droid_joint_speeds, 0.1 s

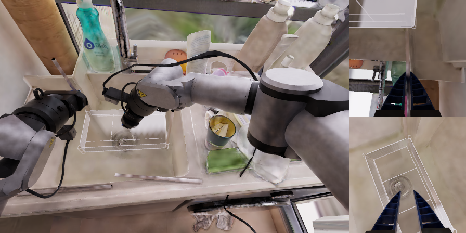R joints -77 -19 78 -57 99 -46 75, 457 91 -54, 18 42 -89, 93 -37 1, 30. L joints -7 24 -7 -112 -174 -47 68, 516 247 46, 87 -4 -50, 0 100 -6, 9. Camera 115 7 507, 53 -15 -83, -10 -99 12

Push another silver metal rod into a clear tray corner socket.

[0.00, 0.08, -0.01, 0.13, -0.02, -0.02, -0.07, 0.70, -0.11, -0.17, 0.10, 0.09, -0.07, -0.17, 0.11, 1.00]
